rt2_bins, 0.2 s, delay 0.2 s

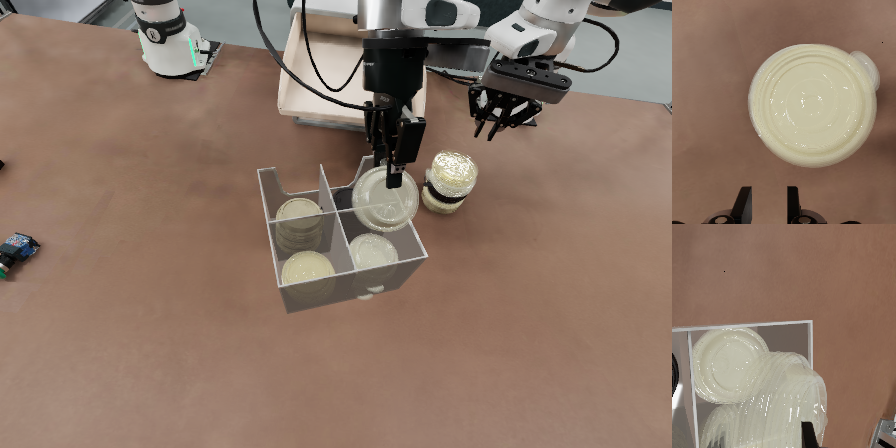R 596 79 241, 39 14 -91, 85 31 42, 45. L 364 299 170, 0 1 -100, -24 -97 -1, 24. Camera 932 5 567, -59 2 -81, -9 99 9

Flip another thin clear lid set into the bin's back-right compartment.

0 130 130 106 130 123 129 235 145 128 114 128 128 128 187
